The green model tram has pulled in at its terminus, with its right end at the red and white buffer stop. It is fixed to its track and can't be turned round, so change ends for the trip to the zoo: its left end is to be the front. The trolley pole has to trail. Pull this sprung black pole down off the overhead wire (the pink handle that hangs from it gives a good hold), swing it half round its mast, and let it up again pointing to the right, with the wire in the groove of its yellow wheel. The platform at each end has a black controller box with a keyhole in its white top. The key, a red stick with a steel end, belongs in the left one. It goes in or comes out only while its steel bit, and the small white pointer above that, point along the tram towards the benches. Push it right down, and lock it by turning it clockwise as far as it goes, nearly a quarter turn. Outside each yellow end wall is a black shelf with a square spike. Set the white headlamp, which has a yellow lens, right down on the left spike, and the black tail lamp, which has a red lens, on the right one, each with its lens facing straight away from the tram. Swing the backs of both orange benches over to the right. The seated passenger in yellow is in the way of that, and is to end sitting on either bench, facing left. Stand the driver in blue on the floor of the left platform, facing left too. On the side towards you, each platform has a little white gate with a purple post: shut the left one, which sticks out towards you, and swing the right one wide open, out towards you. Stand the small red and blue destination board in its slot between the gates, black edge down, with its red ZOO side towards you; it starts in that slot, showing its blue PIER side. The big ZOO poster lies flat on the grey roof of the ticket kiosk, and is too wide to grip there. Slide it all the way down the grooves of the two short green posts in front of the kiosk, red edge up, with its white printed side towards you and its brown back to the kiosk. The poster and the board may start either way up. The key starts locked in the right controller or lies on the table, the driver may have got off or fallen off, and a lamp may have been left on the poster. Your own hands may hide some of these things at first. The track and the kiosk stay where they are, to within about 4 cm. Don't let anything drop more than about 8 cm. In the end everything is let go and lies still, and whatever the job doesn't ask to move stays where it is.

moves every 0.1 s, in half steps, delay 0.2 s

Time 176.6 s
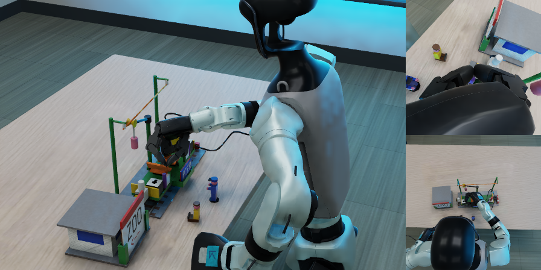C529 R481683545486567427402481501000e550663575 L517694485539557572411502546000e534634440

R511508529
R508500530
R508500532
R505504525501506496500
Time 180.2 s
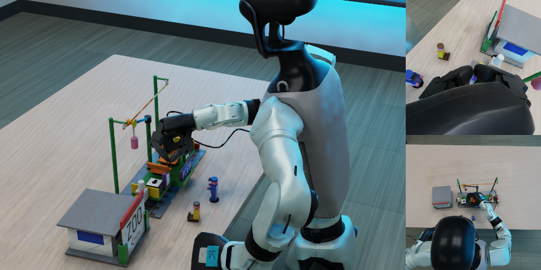C529 R483681547486565425402479499001e552663576 L517694485539557572411502546000e534634440

R485500471
R489504475504502499500
R488502477
R488502477504502499500
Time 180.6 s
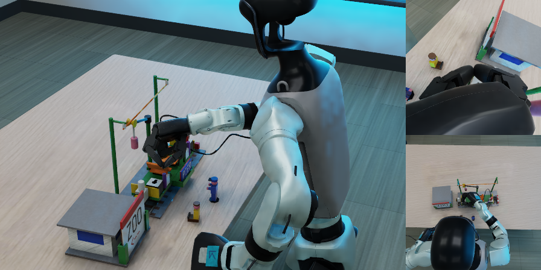C529 R480681540486566426403478498000e548663572 L517694485539557572411502546000e534634440

R493500484
R494502487504502499500
R493502484502502498500
R491502482
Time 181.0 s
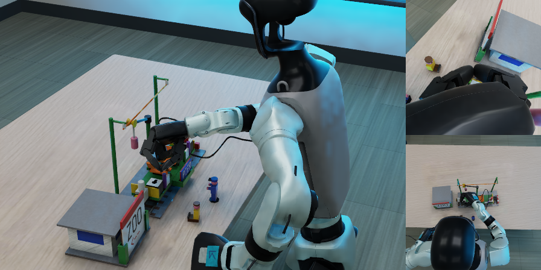C529 R478681538486567427402479500000e546664571 L517694485539557572411502546000e534634440

R491504482502502498500
R493504482
R494502489
R497500493
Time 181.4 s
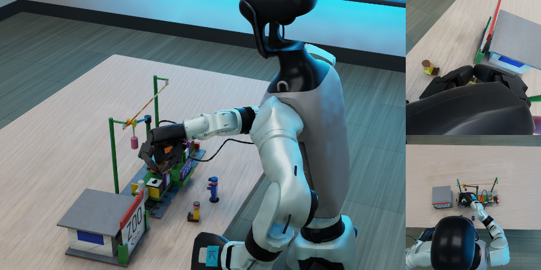C529 R478682535486567427402481502000e545664569 L517694485539557572411502546000e534634440

R497498495
R497496495
R497496495
R497496495
R499498496
hold
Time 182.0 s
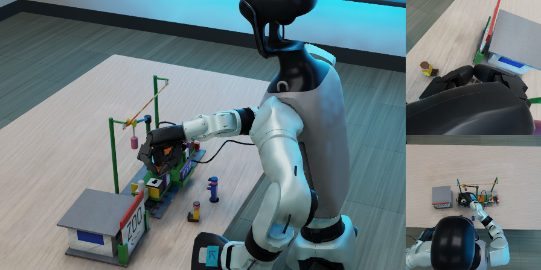C529 R477683535486567427402482502000e545664568 L517694485539557572411502546000e534634440

hold
hold
R500516500
R500536500
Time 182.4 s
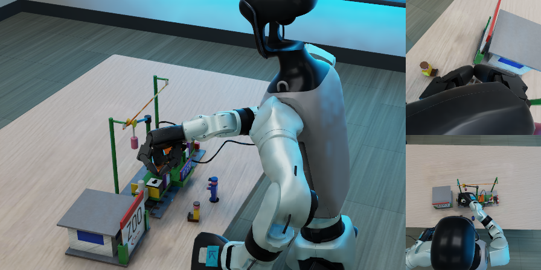C529 R477683534486568428402481501000e544664568 L517694485539557572411502546000e534634440

R504536509
R511528518
R513510525
R513502529
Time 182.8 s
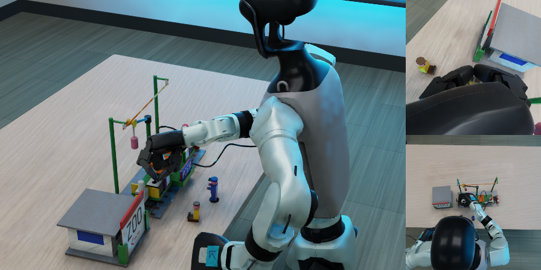C529 R477686535485568428402480501000e545664568 L517694485539557572411502546000e534634440

R511500529
R509504524497504495500
R508508522497504493500
R510512522499504494500
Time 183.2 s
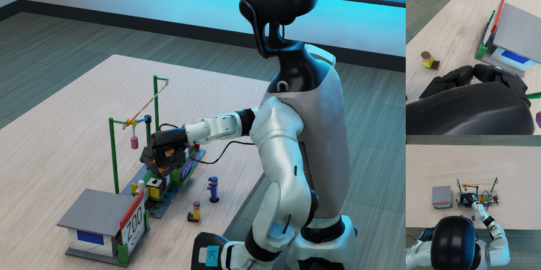C529 R478686538486567428402478499000e546664570 L517694485539557572411502546000e534634440

R511516525499504494500
R511518527499504494500
R511516525497504493500
R508506512
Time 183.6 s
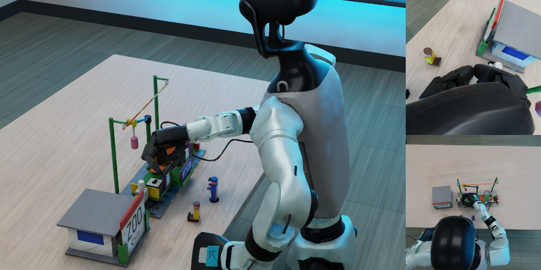C529 R479686540485568428402478500000e547664571 L517694485539557572411502546000e534634440

R505504505
R504504503
R504504503
R504504503
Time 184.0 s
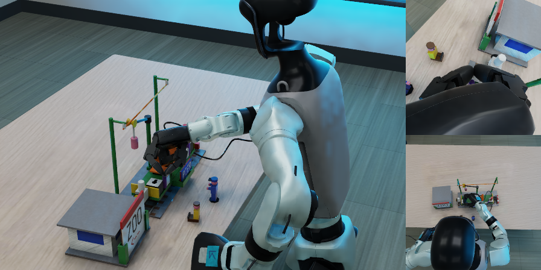C529 R480688542486568428402481501000e548664572 L517694485539557572411502546000e534634440

R504502503
hold
hold
R501500504
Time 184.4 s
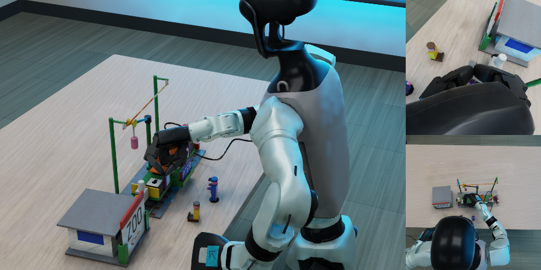C529 R480688543486567428402481501000e548664572 L517694485539557572411502546000e534634440

R502500509
R504500511
R504500511
R504502511
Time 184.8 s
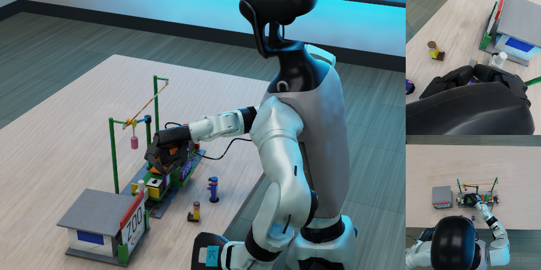C529 R480688543486567427402481502000e549664573 L517694485539557572411502546000e534634440

R505502515
R503504515
R500500500500500500500
R500500500
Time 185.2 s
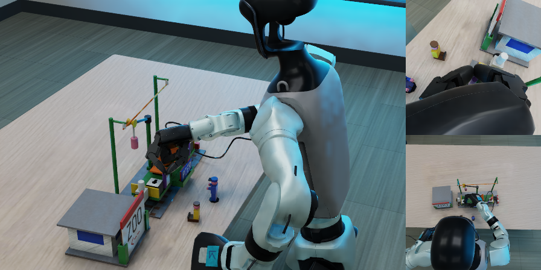C529 R481687544487566426402481500000e549664573 L517694485539557572411502546000e534634440

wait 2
R502478498502500502500
R503454496
R523458507504494511500 L487500532509522508514
R541474520507488518500 L477500563517546516507
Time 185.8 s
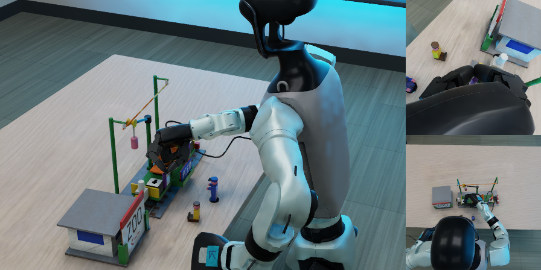C529 R481687544487566426402481500000e550664573 L517694485539557572411502546000e534634440

R556492527506486520500 L475502583520562520508
R555492523504486519500 L482502582516566522507
R559500522501490515500 L487504577509566524517
R561504522500492510500 L485502575505566527517
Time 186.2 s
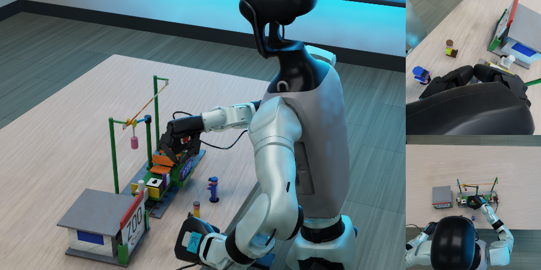C529 R489683548486568428404474494000e558663578 L512693496551555567426488566002e529642443

R580512526501494506500 L482500572500566529525
R597518534501494504500 L480498569498566532521
R611520536500494498500 L476496569493564535520
R611516536501496496500 L472496568489562536515
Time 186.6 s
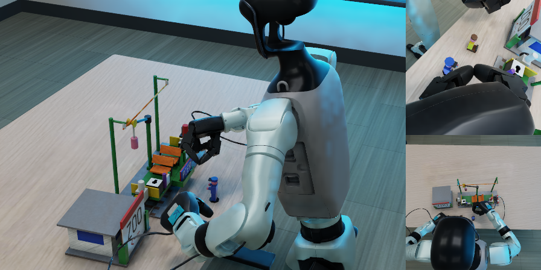C529 R500686552487569428405471490000e568661581 L509693508562561549456475586013e520651449

R613514535502496490500 L459492573482558539512
R615514535504498489500 L448488575478554540509
R615512535507496483500 L462492547482532527507
R617512536508496481500 L480498518489514512506
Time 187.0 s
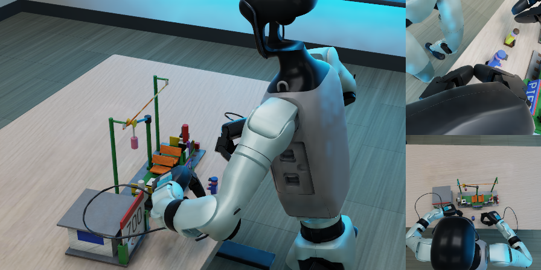C529 R524691559494571430403479487000e585651584 L502692522559579517503477597026e506656462

R619512538511494476500 L494498501497502504506
R623510537512494472500 L493492507503500505505
R580506526510496480500 L492488509505500505505
R536502515505498493500 L490486510505500503505
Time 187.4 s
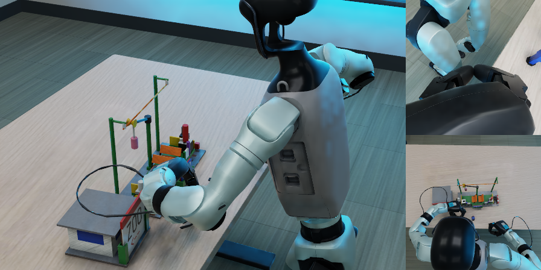C529 R542693565503574433402490484000e593641585 L499693525555584505514485598028e501656469

R507502505 L490488508504500503505
R507502504 L495492507504500501505
R507504504 L499496504502500500505
R507504504 L500496502502500500505
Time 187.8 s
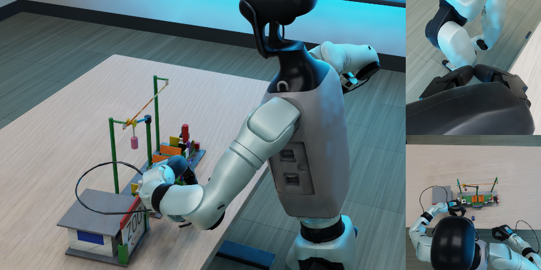C529 R552693567510576435402498482000e595635585 L498692525553585506515484598028e501656469

R505502503 L498496502500500500505
R504502501 L500498502500500500505
L500500500500500500505
L500502498500500500505
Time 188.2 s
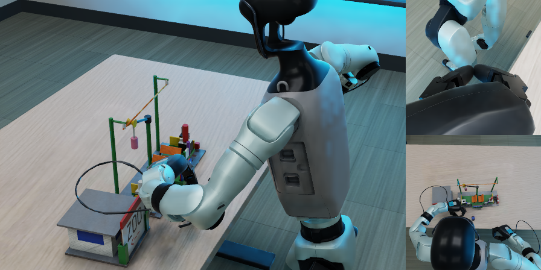C529 R552694568510576436402498482000e595635585 L498692526553584507515483597028e501656469

L500502498500500500505
L500520498500500500505
L500536498498500500505
L500536498498500500505
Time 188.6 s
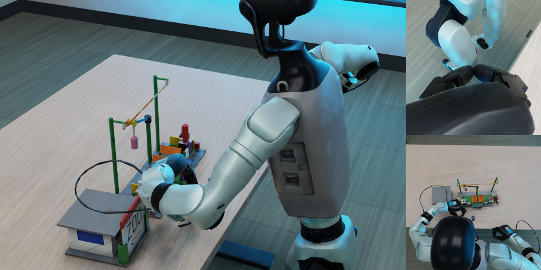C529 R552694568510576436402498482000e595635585 L498691526553584507514483597028e501656469

L505532497498502500505
L504528499498502502505
L506528499498502502505
L504522499498502502505
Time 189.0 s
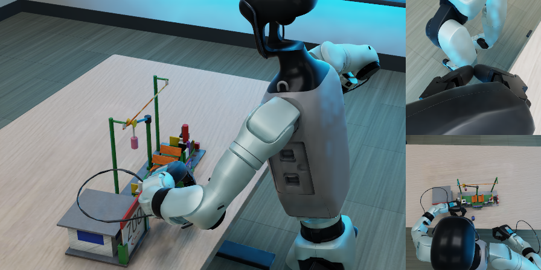C529 R552694568510576436402498482000e595635585 L498697526554584508514482597028e501658471

L506518499500502500505
L508518500498502500505
L510518500498500500505
L513518498498500502505
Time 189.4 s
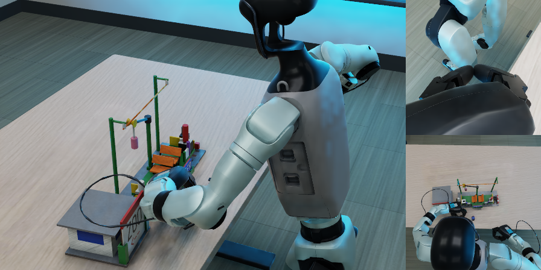C529 R552694568510576436402498482000e595635585 L499700526554584507514483597028e501659472

L511518498498500502505
L508512500500502502505
L506506501500502500505
L504506499498502500505
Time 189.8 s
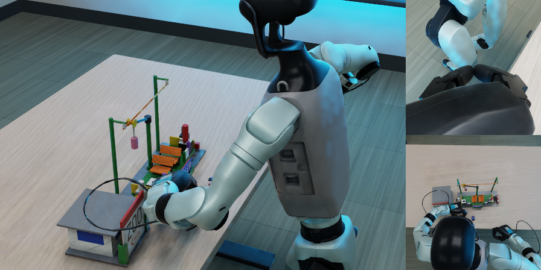C529 R552694568510576436402498482000e595635585 L500702526553584507514483598028e502660473

L504504499498502500505
L504504499498502500505
L502504498498502500505
L502502498500502500505
L500502498500500500505
L500500500500500500505
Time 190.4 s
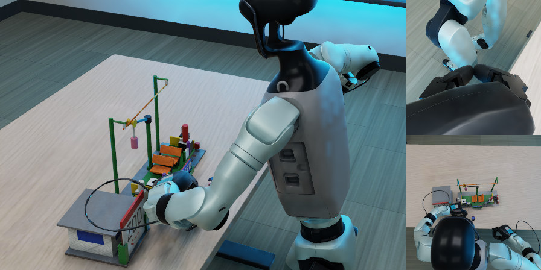C529 R552694568510576436402498482000e595635585 L501703526553584507514483598028e502660473

L500500500500500500505
L500500500500500500505
L500500500500500500470
L500500500500500500470
L500500500500500500480
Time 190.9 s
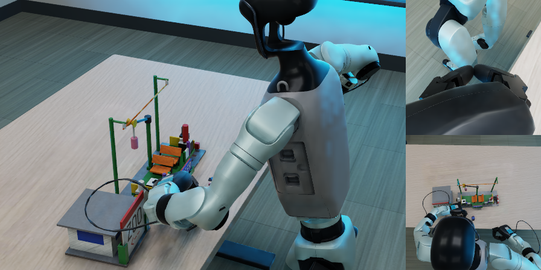C529 R552694568510576436402498482000e595635585 L501703526553584507515483597025e502660473

L500500500500500500483
L500500500500500500483
L500500500500500500483
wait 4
L500490500
L500478500
L500468502
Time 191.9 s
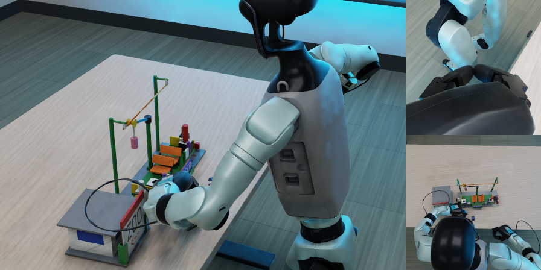C529 R552694568510576436402498482000e595635585 L501703526553584506515483597020e502660473

L499464504
L498464508
L498466512504496499490
L495462515506494501490
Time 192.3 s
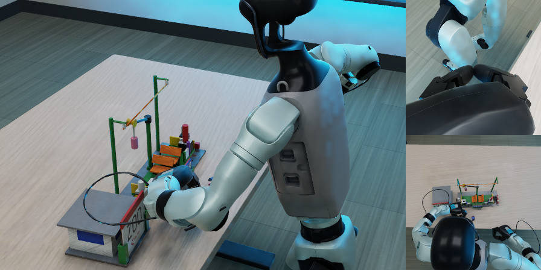C529 R552694568510576436402498482000e595635585 L501699526553585505516484597020e502659471

L495458517506494501490
L489432533510486502490
L484410548512480500490
L468416571513456498490
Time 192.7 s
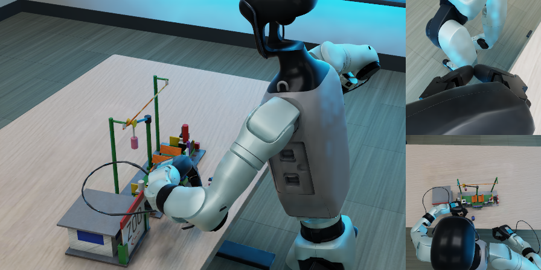C529 R552694568510576436402498482000e595635585 L500694528552585508514483597020e502658470

L457438583509438496490
L448472586506424491490
L440494578501420494490
L438506565501420494490
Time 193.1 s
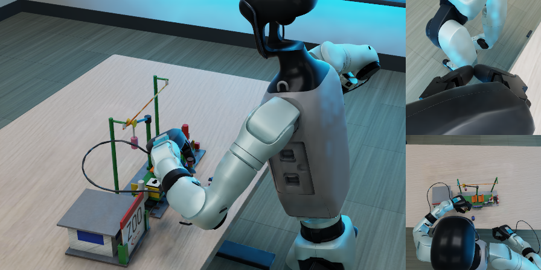C529 R552694568510576436402498482000e595635585 L497682540551583523494477597020e502659472

L442510556501422496490
L451512543498428498490
L455514534496434497490
L460518525492438500490
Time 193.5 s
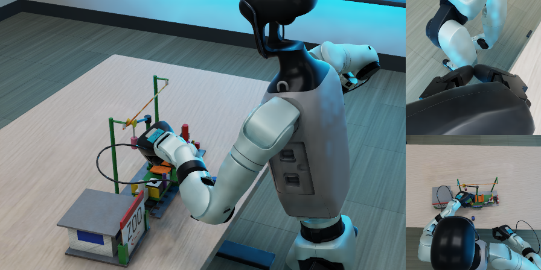C529 R552694568510576436402498482000e595635585 L490681554540580545450477584020e506665483

L466520520490440500490
L470522517485442503490
L471522513482444507490
L480514506484464507490
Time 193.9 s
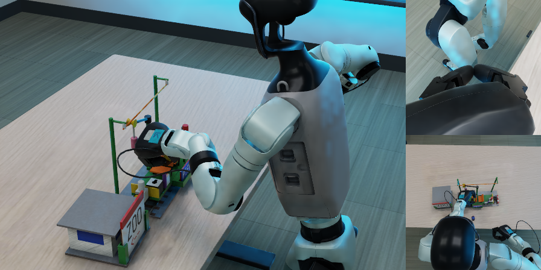C529 R552694568510576436402498482000e595635585 L483685561521580556420482557020e510667495

L488506500491482506490
L495500497497496505490
L500494502499500506490
L501494504501502506490
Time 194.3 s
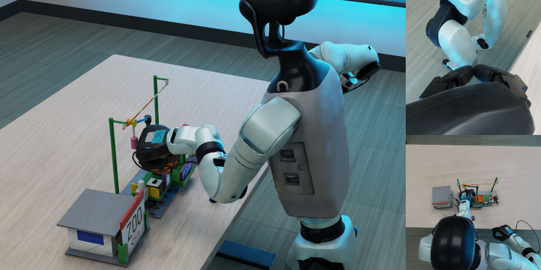C529 R552694568510576436402498482000e595635585 L480688563510585553410485541020e513667502

L501494504
L501494504
L503496505
L502498502
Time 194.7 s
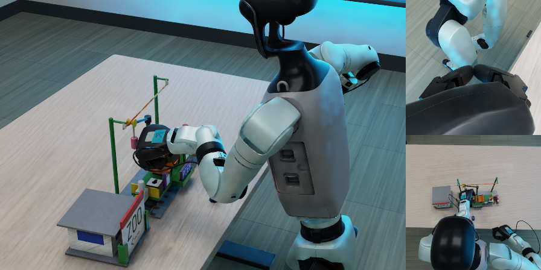C529 R552694568510576436402498482000e595635585 L480687563508585552410484540020e513667502

hold
hold
hold
L500506500
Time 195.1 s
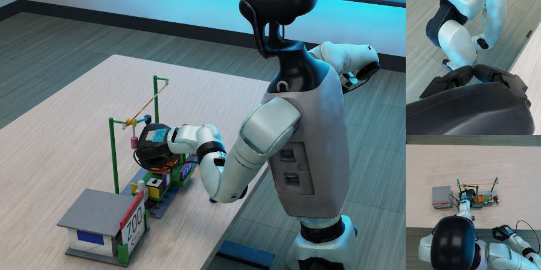C529 R552694568510576436402498482000e595635585 L480687563508585553410483541020e513667502

L500512500
L500512500
L500516500
L502518500
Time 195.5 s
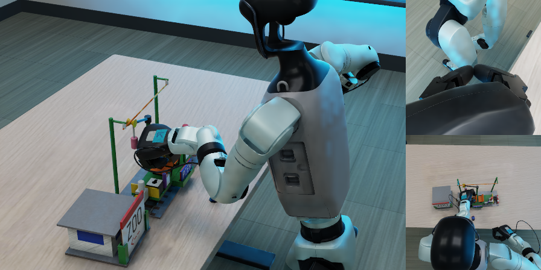C529 R552694568510576436402498482000e595635585 L480688563507585553411482541020e513667502

L502516500
L502516500
L502518500
L504516501
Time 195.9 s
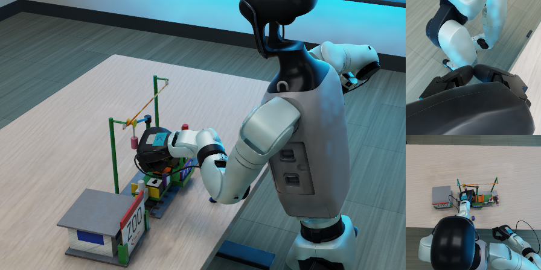C529 R552694568510576436402498482000e595635585 L480690563507585553411481541020e514667502

L502510500
L504510499
L500500500500500500490
hold
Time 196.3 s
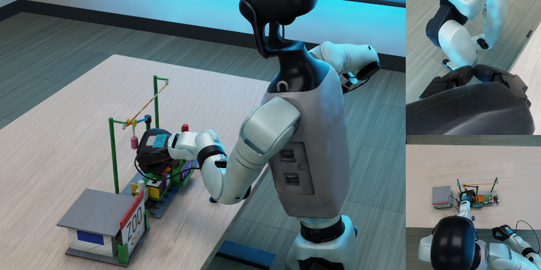C529 R552694568510576436402498482000e595635585 L479690563506585553411481541020e514667502

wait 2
L500502500500500500522
L500502500500500500522
L500500500500500500519
L502502500500500498512
L502502500500500498509
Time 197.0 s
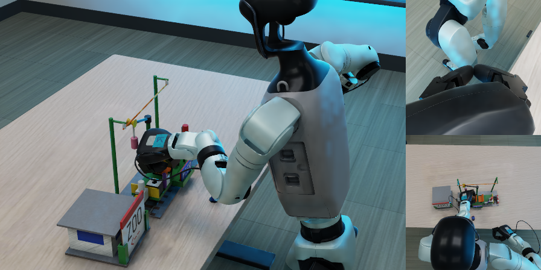C529 R552694568510576436402498482000e595635585 L479690563505584553411480541027e514667502

L500502500500500498507
L500502500500500498506
L500502500500500500506
L500500498498500500505
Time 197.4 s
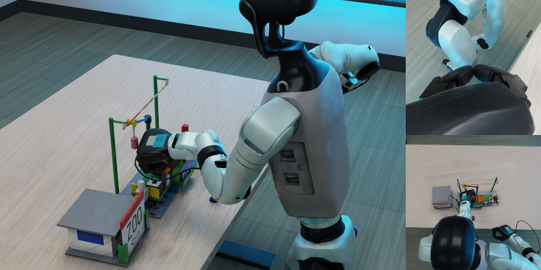C529 R552694568510576436402498482000e595635585 L479690564506584553411480541031e514667502

L500500498498500500505
L500500500500500500505
L498498500500500502505
L498498500500500502505
L500498500500500500505
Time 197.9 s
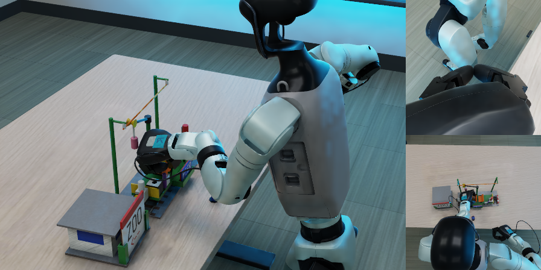C529 R552694568510576436402498482000e595635585 L480691563507585553411481541032e514667502

L500498500500500500505
L500488500504500511505
L502478500508500522505
L502470498511500529505
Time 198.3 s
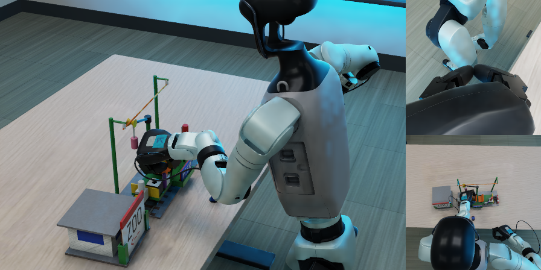C529 R552694568510576436402498482000e595635585 L480691563507585553411481541032e514667502

L504466501512500531505
L504464501511500529505
L504464501511500527505
L504464501509500524505
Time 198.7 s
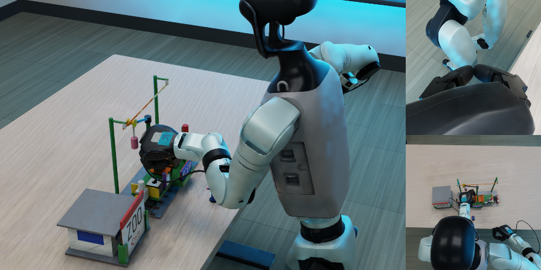C529 R552694568510576436402498482000e595635585 L480687563495582557414467539032e516669500

L504464499509500524505
L517468495508500520505
L529472489505500515505
R460522506521496498514 L543500468507506497505
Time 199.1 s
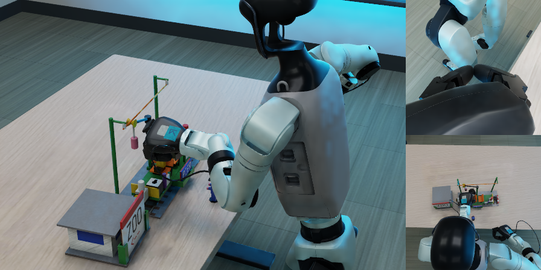C529 R552694568510576436402498482000e595635585 L480681563483577562420452537032e518670499

R418546512541492498507 L553526451509514484505
R384550518556498497507 L549546436512520470505
R384544522559504491506 L545546440517524465505
R384514522553516492511 L534538442518520469505
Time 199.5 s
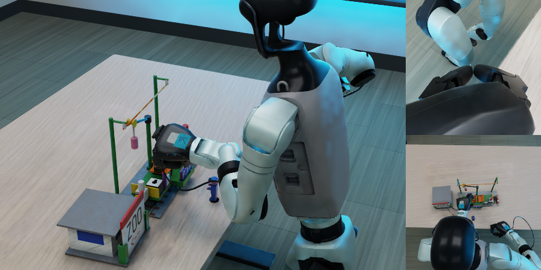C529 R546697568511582443402500480001e593639585 L486682557483575564422450538032e522672492

R380488521547524497511 L531532447518516471505
R384460518536534503516 L529524447515512474505
R387444516529542508513 L528524442513510474505
R408442510516542509512 L529522436513508476505
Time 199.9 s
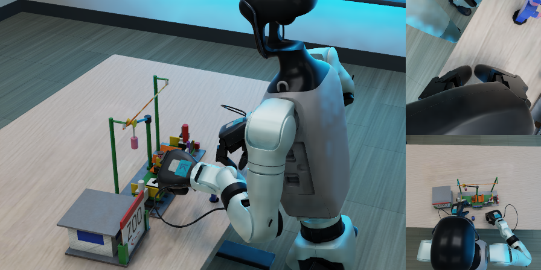C529 R521701571511595471401508489005e581654583 L494691544507571570418464545032e528672475

R424446505510540510509 L529520434513506476505
R437454500502536511507 L538520412512504472505
R436454493500534512506 L546520393511502467505
R439458488496532511506 L549512375509500467505
